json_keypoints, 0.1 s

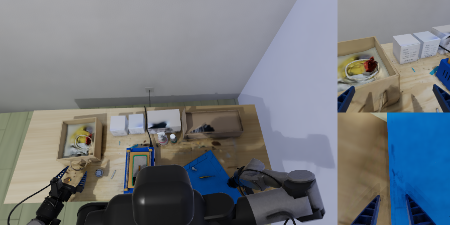R 156 -419 23, 0 0 -100, -44 90 0, 34. L 242 421 196, 91 -34 -25, -34 -94 3, 101. Camera 32 -46 1205, 45 -3 -89, -7 -100 -1
{"right": {"points": [156.7, -419.1, 142.7, 168.0, -443.1, 22.6, 144.4, -394.8, 22.8]}, "left": {"points": [132.8, 461.6, 226.6, 221.0, 364.4, 197.7, 262.2, 478.1, 194.4]}}

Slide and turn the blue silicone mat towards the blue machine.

{"right": {"points": [156.4, -418.5, 136.8, 167.6, -442.1, 16.7, 144.1, -393.9, 17.0]}}
